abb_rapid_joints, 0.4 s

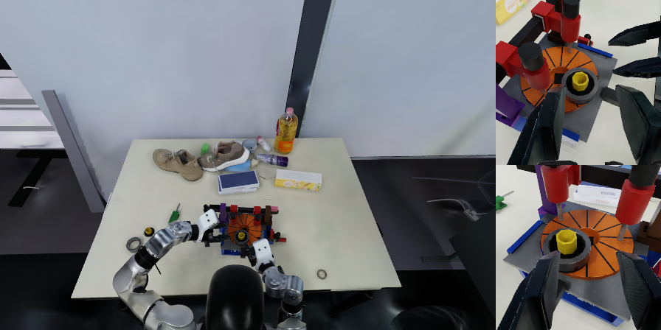R joints -31 -8 -5 -52 78 92 -50, 292 -34 148, 83 45 -32, 48 -88 1, 42. L joints -63 69 -22 -17 -75 57 -31, 298 59 204, 35 -80 -49, -90 -43 4, 39. Camera -84 -17 987, 66 2 -75, 7 -100 3
T_ROB_R: MoveAbsJ [-31.3,-7.6,-5.5,-51.9,78.1,92.1,-49.7], vmax, fine, tool0;
T_ROB_R: g_MoveTo 42.3;
T_ROB_L: MoveAbsJ [-63.4,69.2,-21.6,-16.8,-74.5,56.6,-31.4], vmax, fine, tool0;
T_ROB_L: g_MoveTo 38.5;

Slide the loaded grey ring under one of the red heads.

T_ROB_R: MoveAbsJ [-34.7,-9.5,3.2,-44.2,84.5,87.1,-60.9], vmax, fine, tool0;
T_ROB_R: g_MoveTo 43.0;
T_ROB_L: MoveAbsJ [-58.8,65.0,-23.1,1.6,-57.2,33.0,-54.6], vmax, fine, tool0;
T_ROB_L: g_MoveTo 41.3;
